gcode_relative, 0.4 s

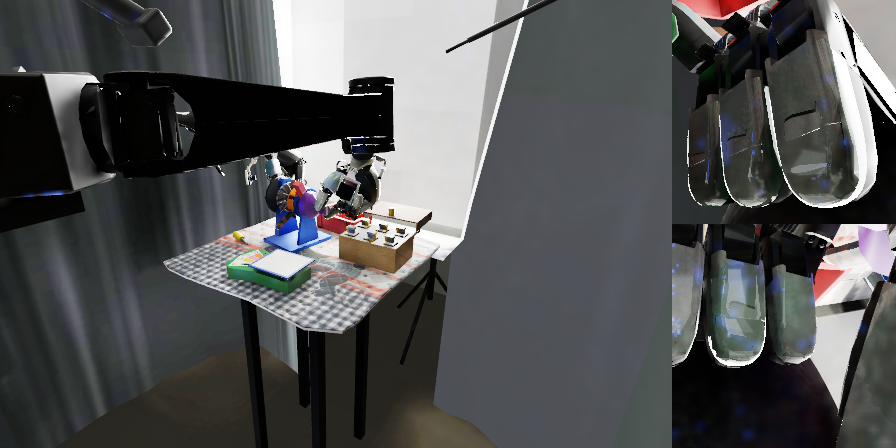R 482 -30 110, -21 91 -35, -69 11 71, 23, tips 52 97 65, 58 52 72, 21 78 1, 33 77 -15, 45 76 -30. L 550 139 111, -27 -79 -54, 96 -18 -22, 15, tips 30 -100 66, 31 -62 74, 12 -85 1, 27 -83 -11, 43 -81 -24. Camera -200 -564 416, 75 55 -37, 59 -81 0

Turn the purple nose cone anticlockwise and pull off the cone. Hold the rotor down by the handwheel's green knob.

T1 G91 G1 X-0.7 Y-1.5 Z-1.1 A-4.1 B-23.6 C0.7 S0.0
T2 G91 G1 X1.3 Y1.2 Z0.1 A0.4 B-0.5 C0.6 S0.0
